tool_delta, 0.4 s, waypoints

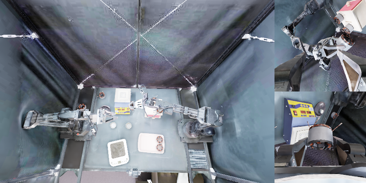R -23 873 317, -73 64 23, -68 -65 -34, 57. L -133 785 209, 93 37 4, -32 74 59, 64. Camera 1151, 1 90 44, 100 -1 0

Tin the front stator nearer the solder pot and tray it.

R539513449488503528487 L500500520500500500501
